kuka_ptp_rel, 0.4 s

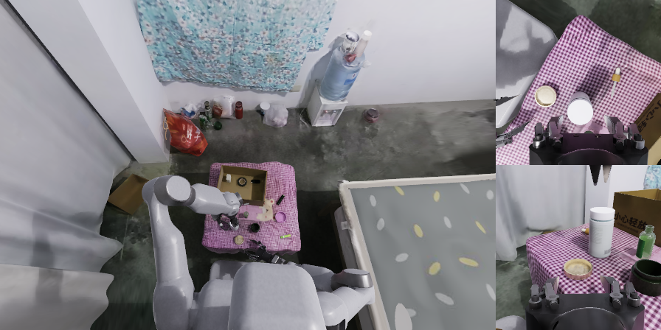R joints -38 48 -69 82 32 28 13, 290 15 27, 46 80 -38, 87 -50 0, 63. L joints -48 -75 120 -101 61 -32 8, 395 105 160, 1 -1 -100, 84 55 0, 63. Camera 78 26 1446, 46 1 -89, 7 -100 2

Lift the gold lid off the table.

R: PTP_REL {A1 -0.16, A2 6.29, A3 1.98, A4 -5.55, A5 0.96, A6 -1.78, A7 -1.45}
R: GRIP(63.8)
L: GRIP(64.3)
